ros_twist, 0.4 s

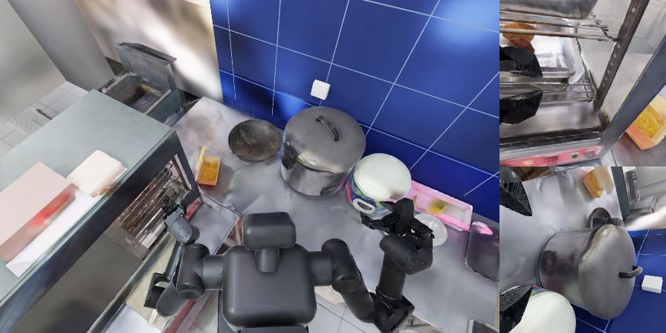R 272 -439 409, 76 32 -57, 39 -92 2, 95. L 434 461 199, 66 37 -65, -39 -57 -72, 20. Camera -171 39 1419, 55 0 -84, -3 -100 -2

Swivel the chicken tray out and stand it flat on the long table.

right_twist: {linear: {x: 0.003, y: 0.005, z: -0.001}, angular: {x: 0.01, y: -0.01, z: 0.01}}
right_gripper: {position: 0.095}
left_twist: {linear: {x: -0.071, y: -0.014, z: 0.008}, angular: {x: -0.22, y: 0.14, z: -0.19}}
left_gripper: {position: 0.000}
